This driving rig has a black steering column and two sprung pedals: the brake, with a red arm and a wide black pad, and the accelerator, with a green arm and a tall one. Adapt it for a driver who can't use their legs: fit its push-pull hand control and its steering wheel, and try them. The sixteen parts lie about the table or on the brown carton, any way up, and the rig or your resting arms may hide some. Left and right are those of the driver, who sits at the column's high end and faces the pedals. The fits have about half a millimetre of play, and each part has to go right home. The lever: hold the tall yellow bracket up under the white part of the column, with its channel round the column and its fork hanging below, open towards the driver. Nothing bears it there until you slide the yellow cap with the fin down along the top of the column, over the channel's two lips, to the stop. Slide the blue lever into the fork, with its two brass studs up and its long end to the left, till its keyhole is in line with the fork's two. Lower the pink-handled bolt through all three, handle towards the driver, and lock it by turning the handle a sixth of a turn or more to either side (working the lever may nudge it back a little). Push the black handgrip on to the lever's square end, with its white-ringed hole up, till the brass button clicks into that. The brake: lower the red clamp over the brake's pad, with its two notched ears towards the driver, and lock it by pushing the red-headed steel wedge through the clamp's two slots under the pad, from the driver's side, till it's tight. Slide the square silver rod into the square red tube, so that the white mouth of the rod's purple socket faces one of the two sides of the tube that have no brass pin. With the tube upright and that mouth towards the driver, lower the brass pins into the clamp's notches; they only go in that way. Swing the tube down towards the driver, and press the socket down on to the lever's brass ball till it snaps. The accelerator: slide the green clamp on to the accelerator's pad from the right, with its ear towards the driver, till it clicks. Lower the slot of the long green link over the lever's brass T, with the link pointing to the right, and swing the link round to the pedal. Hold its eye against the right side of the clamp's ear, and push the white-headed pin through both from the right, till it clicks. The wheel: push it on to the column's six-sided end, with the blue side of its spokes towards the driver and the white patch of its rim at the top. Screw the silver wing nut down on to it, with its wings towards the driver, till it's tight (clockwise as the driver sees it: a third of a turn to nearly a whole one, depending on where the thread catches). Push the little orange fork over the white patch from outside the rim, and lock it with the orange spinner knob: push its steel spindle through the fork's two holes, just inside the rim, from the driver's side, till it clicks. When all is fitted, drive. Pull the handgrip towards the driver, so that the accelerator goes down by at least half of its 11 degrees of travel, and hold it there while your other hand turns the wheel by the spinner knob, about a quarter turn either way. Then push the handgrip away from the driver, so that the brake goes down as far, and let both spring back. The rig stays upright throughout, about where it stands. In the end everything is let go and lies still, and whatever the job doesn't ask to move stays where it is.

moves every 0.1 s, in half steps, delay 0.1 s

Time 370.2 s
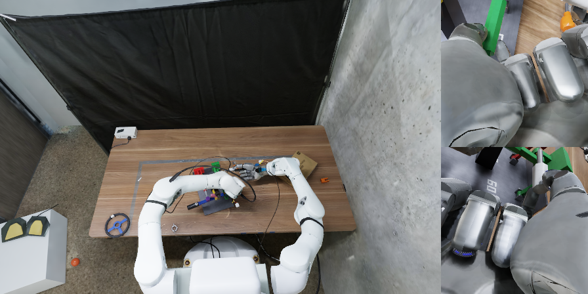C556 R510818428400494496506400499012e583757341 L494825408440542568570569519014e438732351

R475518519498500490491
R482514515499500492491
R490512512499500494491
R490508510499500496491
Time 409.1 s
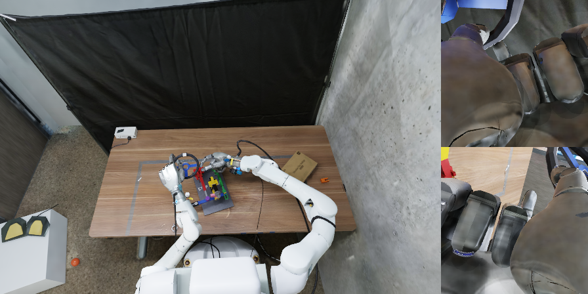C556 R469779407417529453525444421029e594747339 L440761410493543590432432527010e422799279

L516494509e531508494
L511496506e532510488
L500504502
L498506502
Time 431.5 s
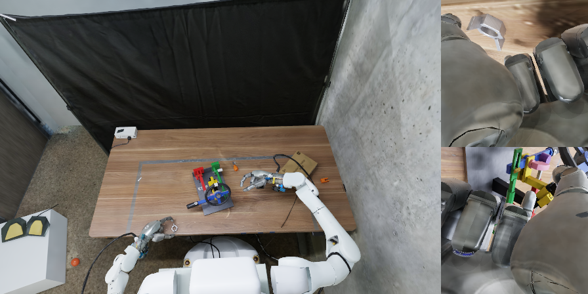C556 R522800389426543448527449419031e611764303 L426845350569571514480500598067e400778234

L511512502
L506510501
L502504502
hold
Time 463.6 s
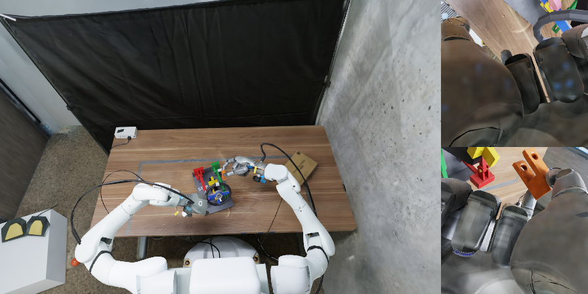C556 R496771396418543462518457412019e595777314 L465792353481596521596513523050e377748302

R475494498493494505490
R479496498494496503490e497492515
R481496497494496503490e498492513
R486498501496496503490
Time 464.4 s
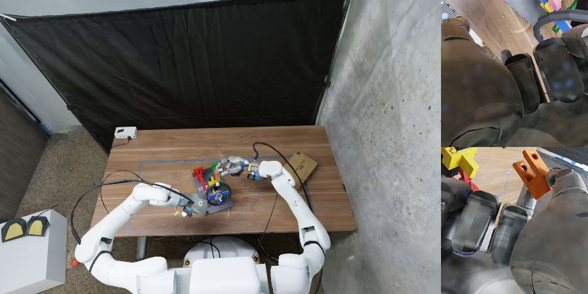C556 R489770395419536454526451416019e591776319 L465792353481596521596513523050e377748302

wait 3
R498504498
R497510494
R499516492498500498490
R499516494
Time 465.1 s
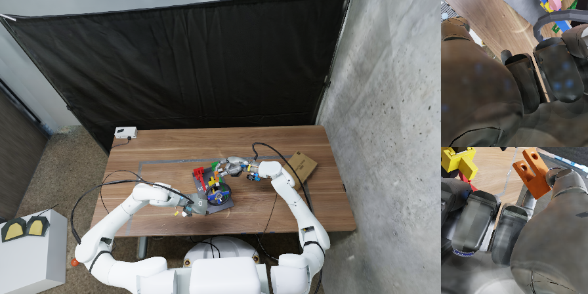C556 R489771394419536453526451417019e591777319 L465792353481596521596513523050e377748302

R501512496
R502508500
R502504502
R502502502
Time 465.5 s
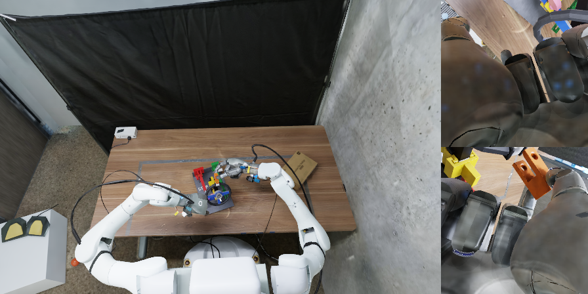C556 R488773393419536453526450418019e591777318 L465792353481596521596513523050e377748302

R502502502
R503502504
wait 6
R500502498
R500504498
R499506496
R499506496
R499506494
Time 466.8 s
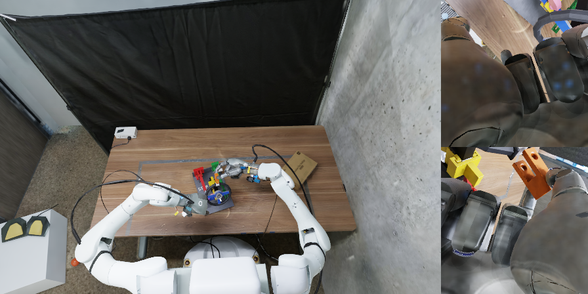C556 R489774393419536453526450417019e592778317 L465792353481596521596513523050e377748302

R501506494
R501510492
R501512492
R499510494
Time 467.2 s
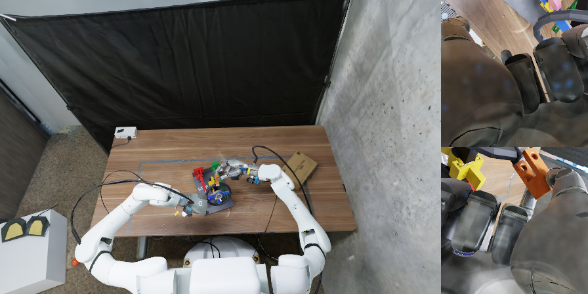C556 R489775392419536453526450417019e592778316 L465792353481596521596513523050e377748302

R501510494
R501512492
R501514492
R501514492
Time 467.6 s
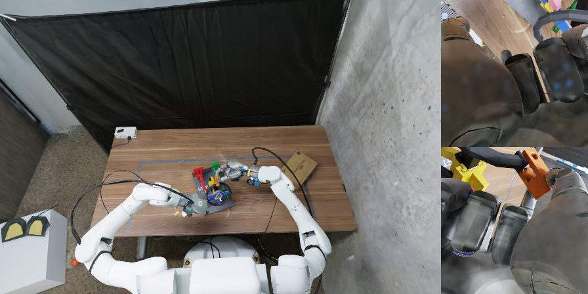C556 R489777391419536453526450417019e592779314 L465792353481596521596513523050e377748302

R501510494
R501510494
R501512492
R501510494
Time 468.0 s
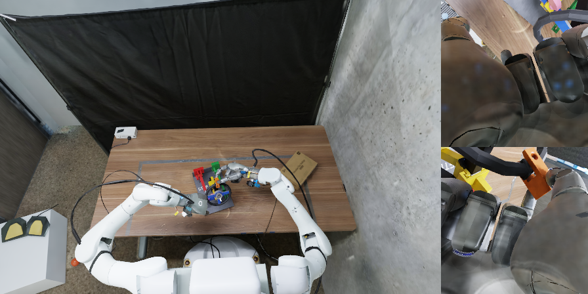C556 R489779390419536453526450417019e593780313 L465792353481596521596513523050e377748302

R499506496
R500504498
hold
hold
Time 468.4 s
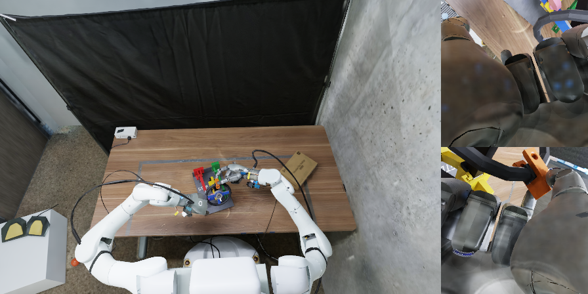C556 R489780389419536453526450417019e593780312 L465792353481596521596513523050e377748302

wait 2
R500500500498500500528
R498500500498500500528
R498500500500500500520
R496496499
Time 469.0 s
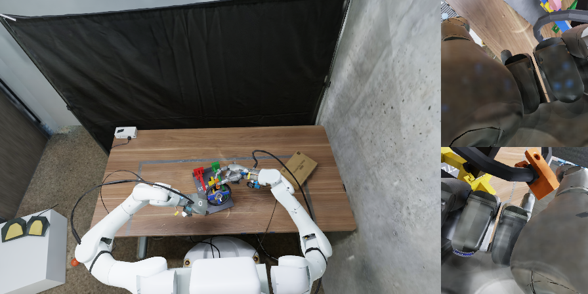C556 R489781389419536453525450417039e593780312 L465792353481596521596513523050e377748302

R507490505
R516486511
R516488511
R514488510
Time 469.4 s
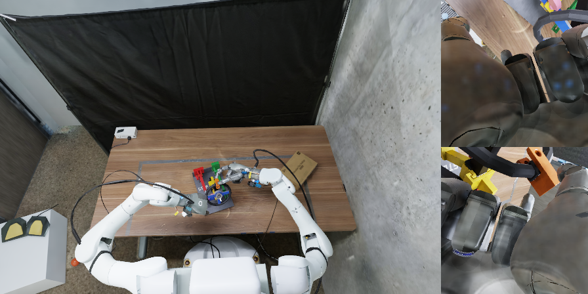C556 R491780391419536453525450417041e593780312 L465792353481596521596513523050e377748302

R513488506
R514486510
R512488508
R512488508
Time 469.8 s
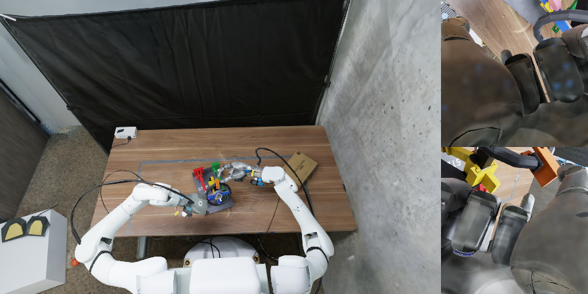C556 R494779392419536453525450417041e594779313 L465792353481596521596513523050e377748302

R512488508
R511488506
R507492503
R502494502
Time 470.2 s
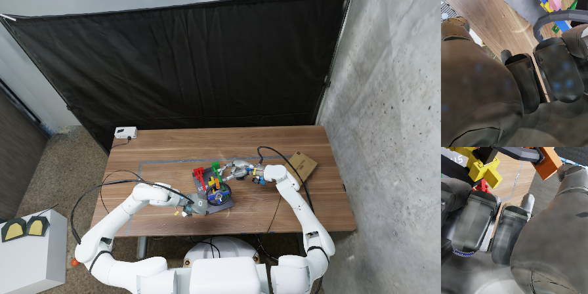C556 R496778393419536454525450417041e595778313 L465792353481596521596513523050e377748302

R500494500
R498494498
R498494498
R498494498
R498496500
hold
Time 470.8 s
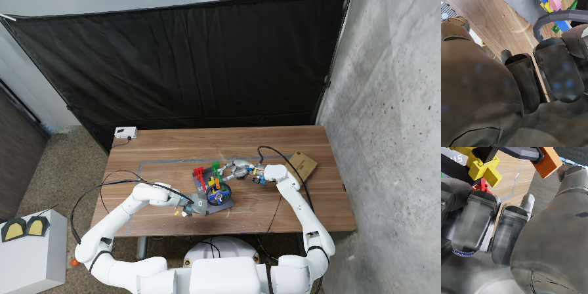C556 R496777393419536453526450417041e595777313 L465792353481596521596513523050e377748302

hold
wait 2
R505502507508508490508
R511504514516516479508
R515506516524518473505
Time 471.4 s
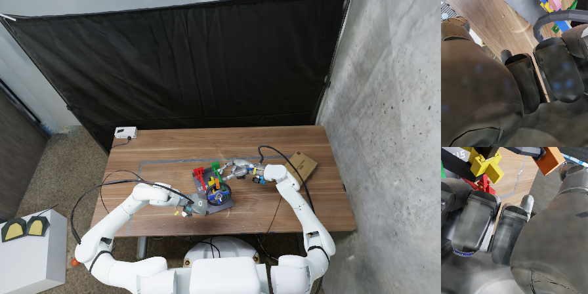C556 R497777395419541458520452415046e596777313 L465792353481596521596513523050e377748302

R513506514524518473500
R513506514523518471500
R510506512521518472500
R510504512524514473500
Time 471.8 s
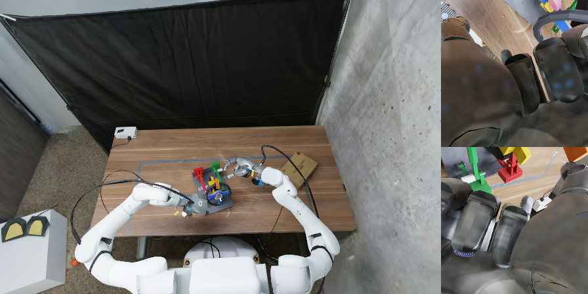C556 R500779399425561477500465407048e599774313 L465792353481596521596513523050e377748302

R510508512526512473500
R511512514528510473500
R508514511528508473500
R508516511527506471500e517466515
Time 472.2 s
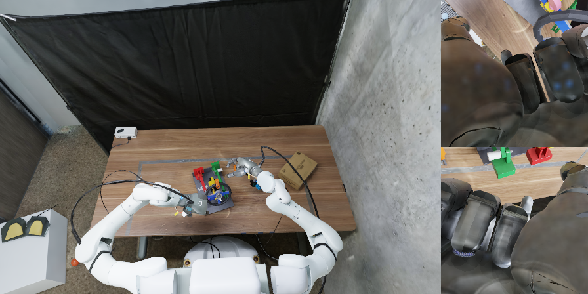C556 R503780403436577497486484402048e601770315 L465792353481596521596513523050e377748302

R510518510527506471500e514464520
R511516514527506471500
R508518511525506471500
R508520511528502473500
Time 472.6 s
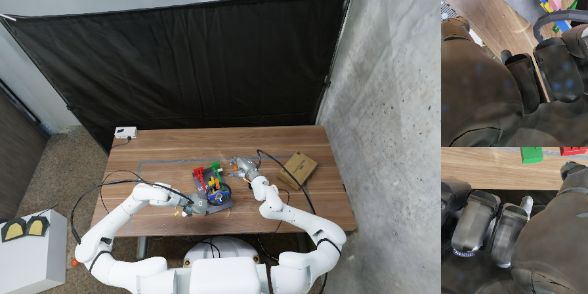C556 R505783406453587516479507402048e603765318 L465792353481596521596513523050e377748302

R508522511528500473500
R510530510527498471500
R508532509525494471500
R512534510525494471500
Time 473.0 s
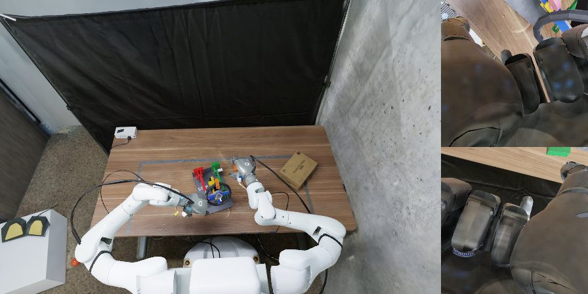C556 R507786409470589535482530406048e603761321 L465792353481596521596513523050e377748302

R515534514527494471500
R512536512527494471500
R514538512525494471500
R509528506513496483500e498514490
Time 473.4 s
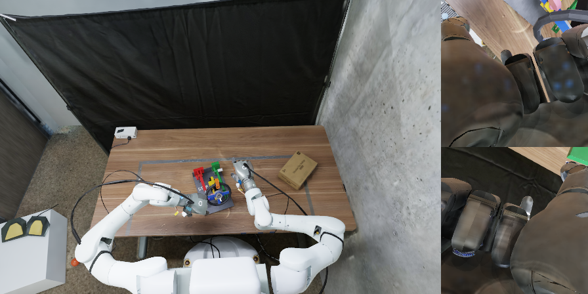C556 R510791412486584552494551414048e604760322 L465792353481596521596513523050e377748302

R509524506512496486500e499516486
R512518510516496485500
R512522508515496483500
R509518502508498488500
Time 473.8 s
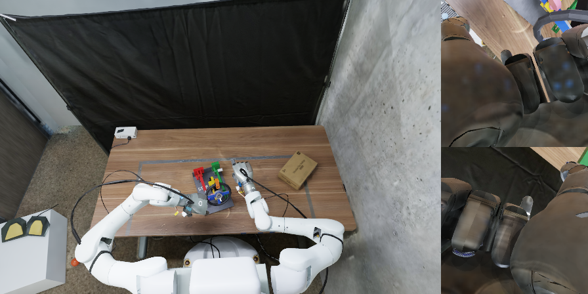C556 R511794414493579560503561420048e604762320 L465792353481596521596513523050e377748302

R507514505506496491500
R505510507510492488500
R510510510514492485500e507504484
R512512508512494486500e507506484
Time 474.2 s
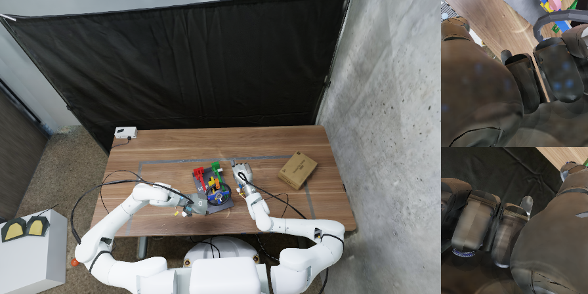C556 R512796415496576565511565425048e604762319 L465792353481596521596513523050e377748302

R511512504506498491500
R507508503
hold
hold
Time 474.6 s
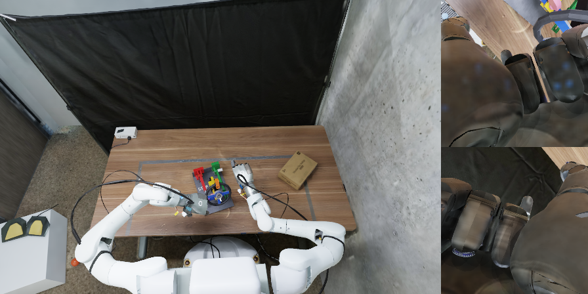C556 R513798416499573568516567428048e605762317 L465792353481596521596513523050e377748302

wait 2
R505508505510492490500
R510516510520484478500
R521530516523484471500
R522530518523484471500
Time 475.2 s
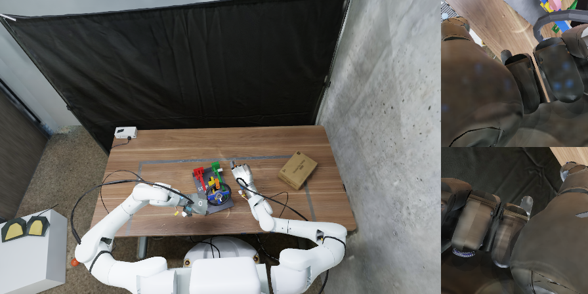C556 R513799417500566575528572436048e606762317 L465792353481596521596513523050e377748302

R520528519523484471500
R522528520521484472500
R520532521519482472500
R522532520517480470500
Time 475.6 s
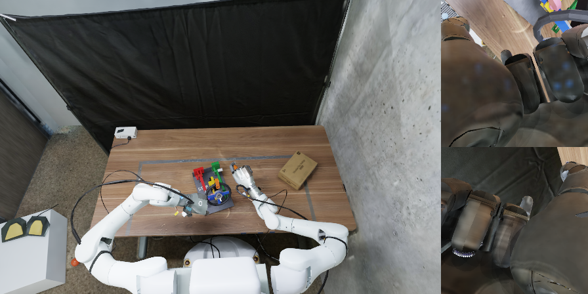C556 R515805420501553585549573453048e607761316 L465792353481596521596513523050e377748302

R522534520515478471500
R522532522515478471500
R523532524515478471500
R521530525513478471500
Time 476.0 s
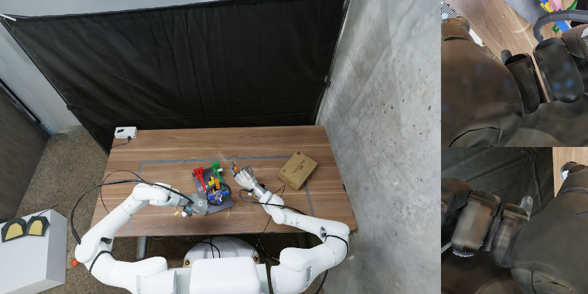C556 R518812423496544590570566471048e608758317 L465792353481596521596513523050e377748302

R518530523513478471500
R516528523515478471500
R518532523513478469500
R518532523509478470500
